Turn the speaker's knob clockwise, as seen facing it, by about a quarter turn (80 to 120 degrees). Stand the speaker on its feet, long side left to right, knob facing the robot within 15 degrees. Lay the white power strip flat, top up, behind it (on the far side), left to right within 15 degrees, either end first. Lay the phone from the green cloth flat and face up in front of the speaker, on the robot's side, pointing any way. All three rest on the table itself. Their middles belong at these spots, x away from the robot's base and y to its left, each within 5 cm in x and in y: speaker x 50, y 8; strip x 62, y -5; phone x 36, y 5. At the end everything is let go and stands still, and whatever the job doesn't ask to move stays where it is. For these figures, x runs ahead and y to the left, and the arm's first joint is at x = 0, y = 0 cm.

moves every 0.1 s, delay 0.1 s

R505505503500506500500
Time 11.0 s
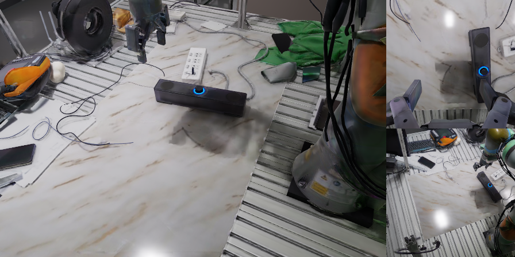C548 R467602405497600500453499412087e555480363

R510511507500512500500
R520521513500521499490
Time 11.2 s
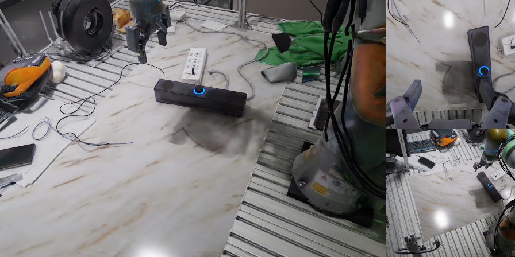C548 R468603406497600500448499414087e555480363

R527528517500529499490
R537537522499537498481
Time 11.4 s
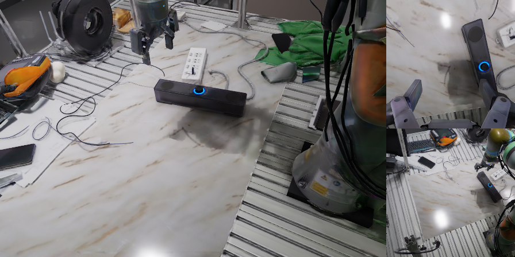C548 R472607409497600501434499425082e556480363

R543543525499543498490
R545546527499545498482
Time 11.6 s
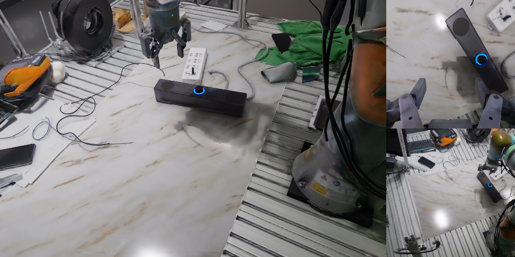C548 R479615414498600502415499447072e556480363

R545547525498544498491
R538544521498536499486
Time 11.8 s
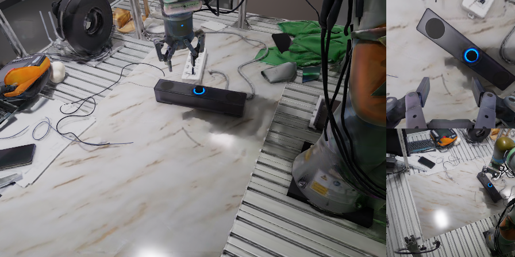C548 R487623419499600502403499477062e554481365

R532541517498528499494
R519535509499516499494
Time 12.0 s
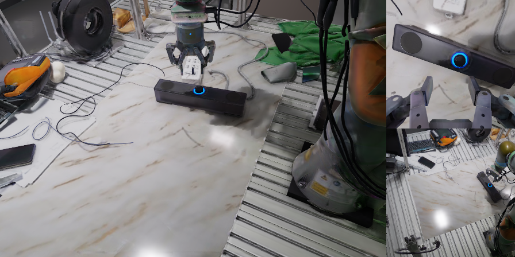C548 R492630422499600501400499496058e553482366

R510531504499506499500
R503519499
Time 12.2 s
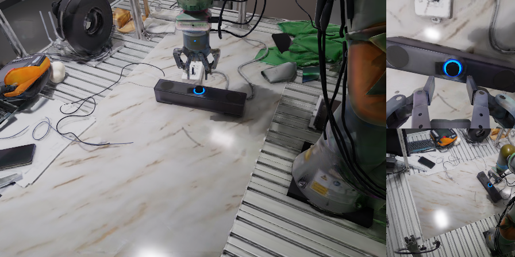C548 R496638425499600501400499510052e550484369

R503508498
hold
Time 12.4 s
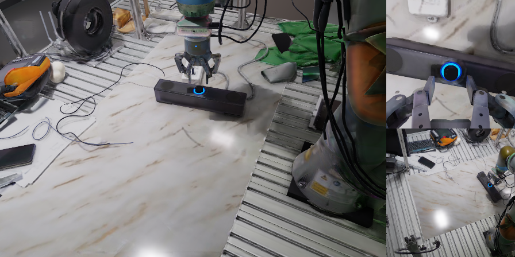C548 R497641425500600500401500510052e548485371

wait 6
R500508500
R499516500
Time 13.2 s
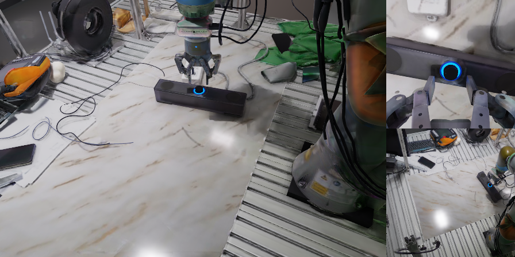C548 R497641425499600500401499511052e548485371

R501519498
R502516498
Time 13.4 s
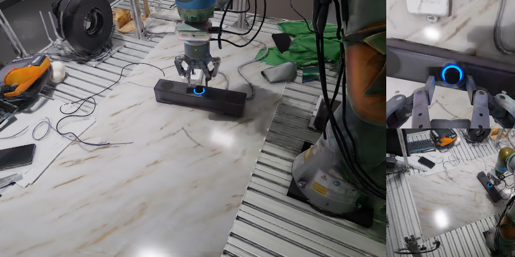C548 R496645425499600500401499511052e547486372

R501509499500500499460
R501503499500500499460
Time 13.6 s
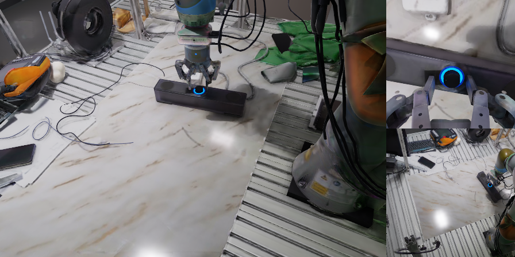C548 R496647425499600500401499511052e545487373

R500500500500500499460
R500500501500500500468
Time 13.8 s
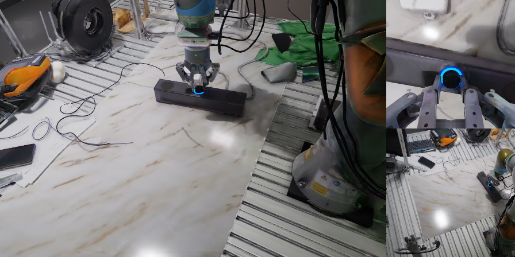C548 R497648424500600500401500511032e545487373

R500500501501500500473
R500500501501500500473
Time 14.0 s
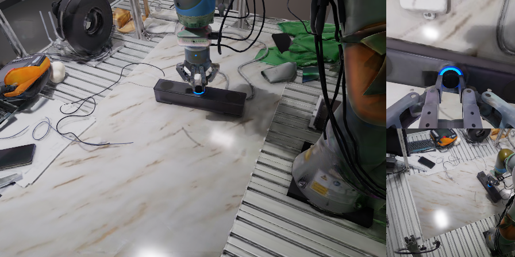C548 R497648424500600500401500511026e545487373

R500500500500500500473
hold
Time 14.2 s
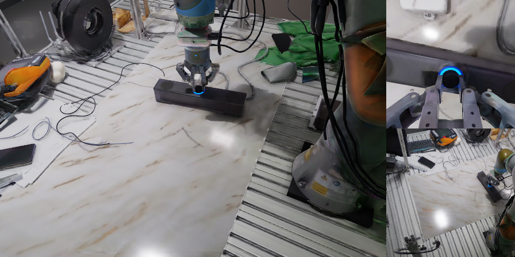C548 R497648424500600500401500511026e545487373

R500500501500516500490
R500500501500531500490
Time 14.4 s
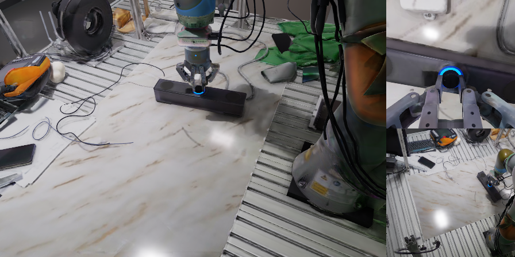C548 R497648424500600500401500511026e545487373

R501500500500543499490
R501501500500550499490
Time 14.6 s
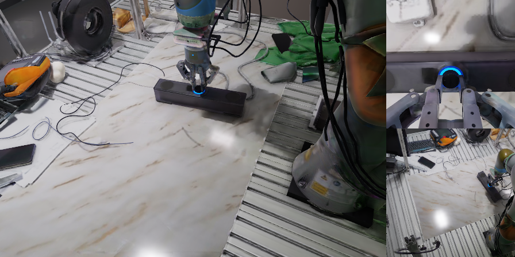C548 R496648425500600500409500542027e543487371

R501502500500551499490
R501502500500551500490
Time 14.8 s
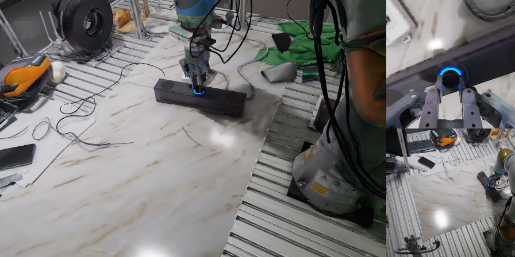C548 R496648425500600500432500573027e541488369

R501501500500552499490
R501501500500552499490
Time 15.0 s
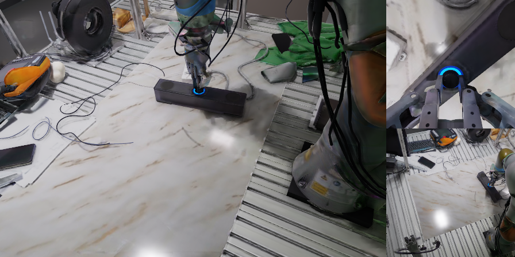C548 R496648425499600500466500594027e538488366

R502501500500542499490
R502501499500533499490
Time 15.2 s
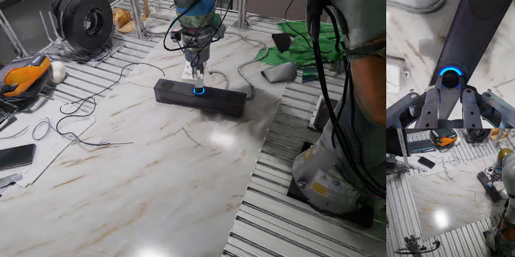C548 R496648425499600500502500600027e535489364

R502501499500522499490
R502501499500513499490
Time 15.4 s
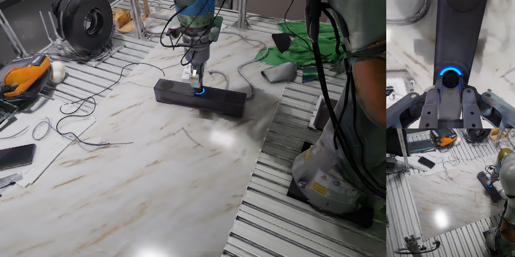C548 R496648425499600500523500597027e534490362

R501501499500506499490
R501501499
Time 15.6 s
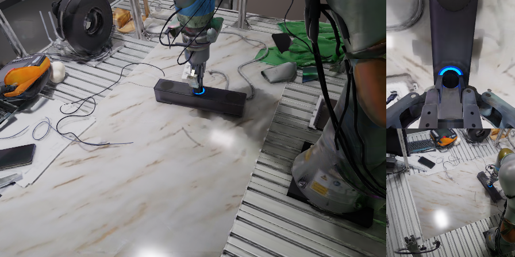C548 R496648425500600500530500595027e533490361

R501500499
R501500499
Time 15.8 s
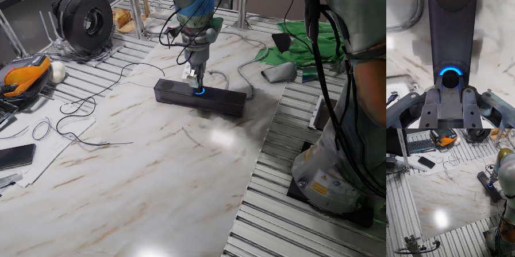C548 R496648425500600500531500595027e532490361

R500500500
hold
hold
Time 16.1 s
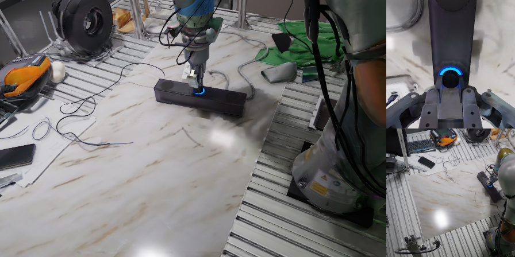C548 R496648425500600500531500595027e532490361

hold
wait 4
R500500500500500500518
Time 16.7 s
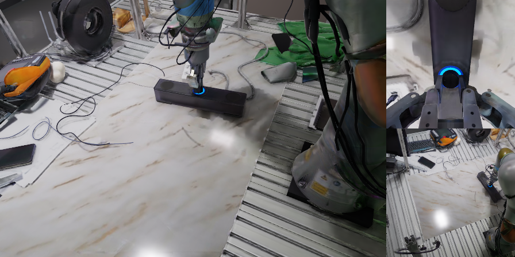C548 R496648425500600500531500595027e532490361

R500500500500500500518
R500500500500500500518
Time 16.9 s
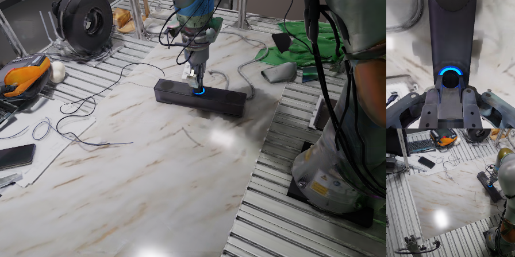C548 R496648425500600500531500595030e532490361

R500500500500500500510
hold
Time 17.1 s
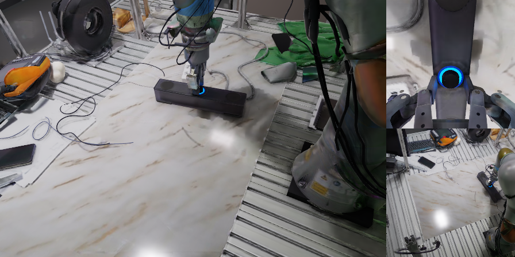C548 R496648425500600500531500595044e532490361

hold
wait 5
R500501500500500500519
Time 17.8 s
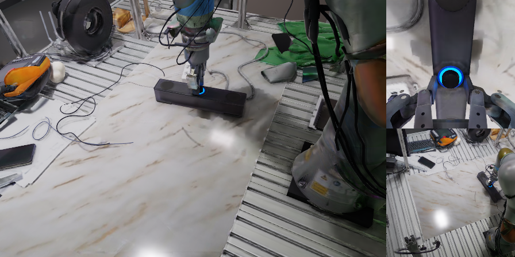C548 R496648425500600500531500595044e532490361

R500502499500500501519
R501503499500500501535
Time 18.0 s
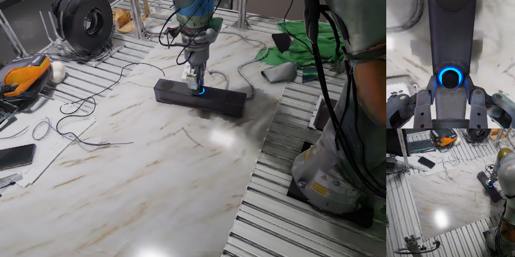C548 R496648425500600500531500595053e532490361

R501503498500501500521
R500510499500501500523
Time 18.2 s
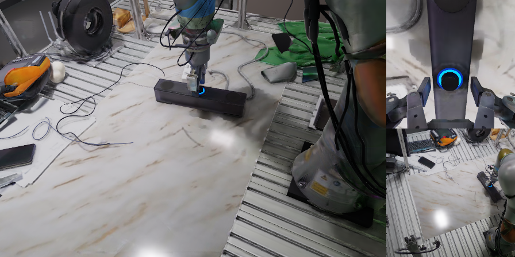C548 R497649425500600500531500595071e532490361

R499519500500500500510
R501522499500500500506
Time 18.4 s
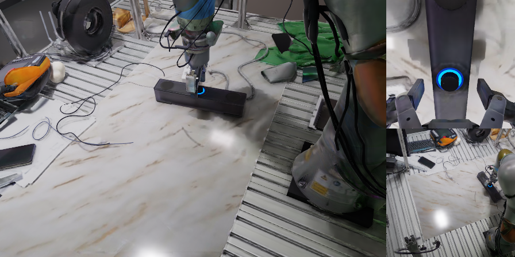C548 R496651425500600500532500595084e531491362

R502520499
R502512499500500500460
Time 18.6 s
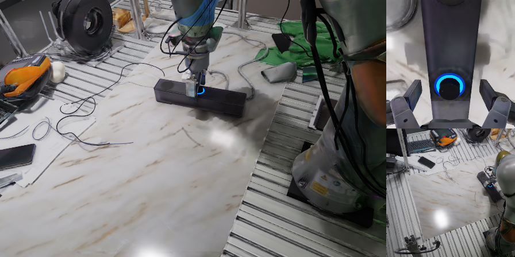C548 R496655425500600501531499595087e529493363

R501505499499500500460
R500501500500500500460
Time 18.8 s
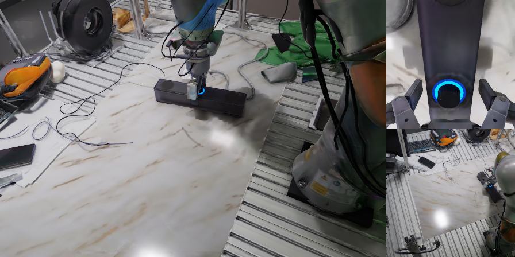C548 R497657424500600500531500595076e528494364

R500500501500500500460
R499500500500500500460
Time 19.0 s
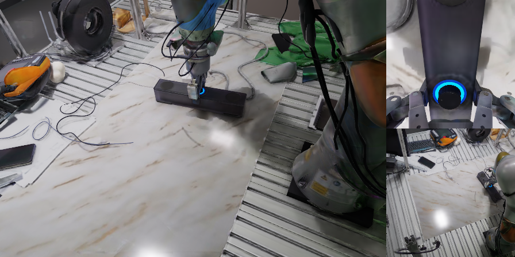C548 R497657424500600500531500595060e528494364

R499500500500500500460
R500500500500500500460
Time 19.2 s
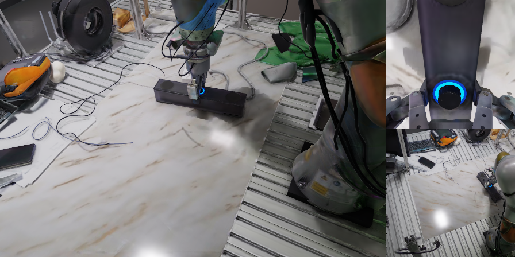C548 R497657424500600500531500595060e528494364

hold
R498490499500499500490
R496480498500497500490
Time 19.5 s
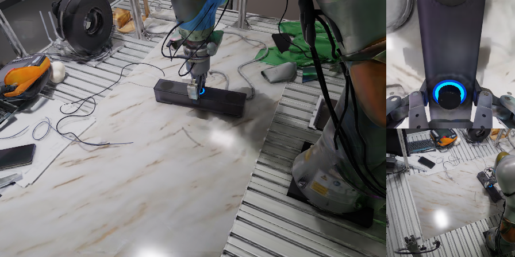C548 R497657424500600500531500595060e528493364

R480473491501486501490
R467473483501476501490
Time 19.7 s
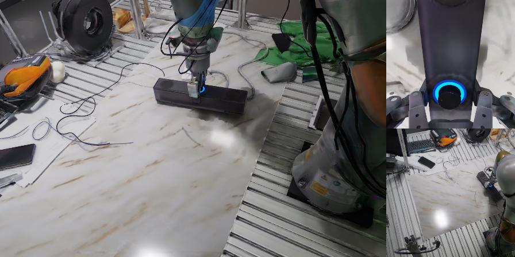C548 R496653423501600500527500596060e530492362

R450482470500464501490
R442490464500457501490
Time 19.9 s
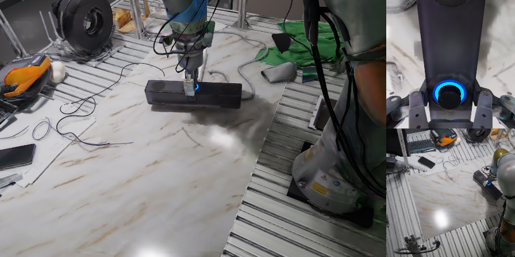C548 R490648419501600500507500600060e531491360

R438496460500455501490
R439499459499454501490
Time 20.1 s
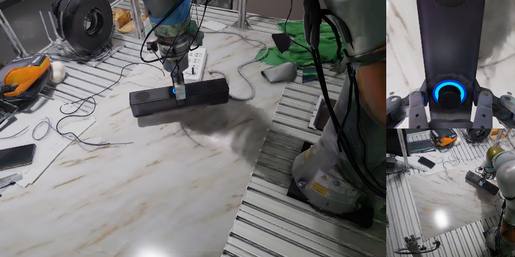C548 R478647412500600501475499597060e530491358

R440501460499455501490
R442501461500457500490
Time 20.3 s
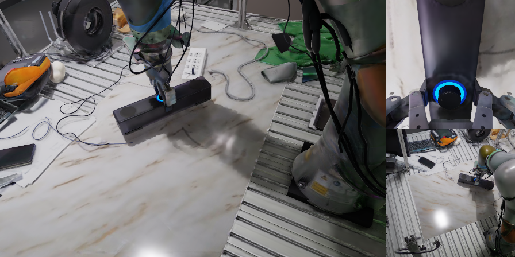C548 R467647405500600500444500583060e527493358

R450506466500463500490
R457511471500469501490
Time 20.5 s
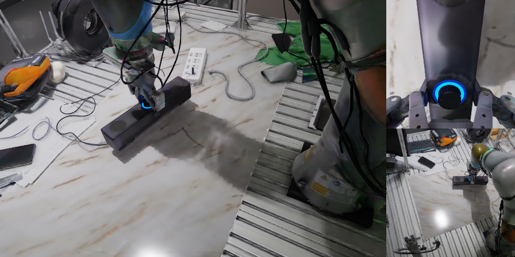C548 R456647398500600500422500563060e524495358

R478519485500484500490
R491523493500495500490
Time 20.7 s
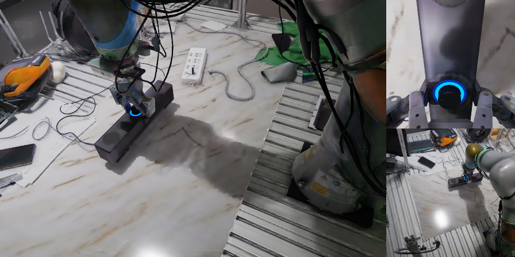C548 R449650393499600500412499548060e520498358

R500520499
R501514499
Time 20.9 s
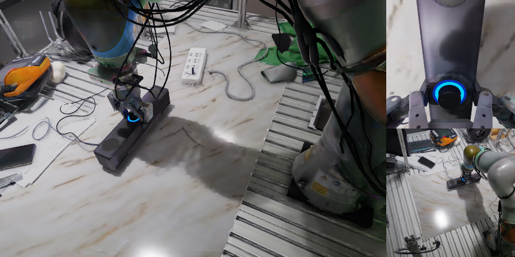C548 R448654392500600501411499546060e518500359

R500507500
R499503500
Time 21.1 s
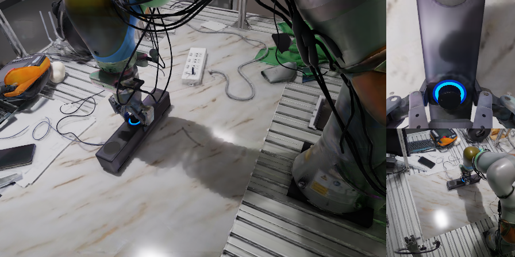C548 R448656392500600501411500545060e517501359

R499500500
hold
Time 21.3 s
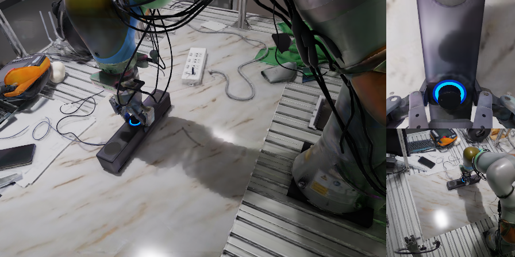C548 R448657392500600500411500545060e516502359

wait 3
R501498500500500500516
R503496499500500500516
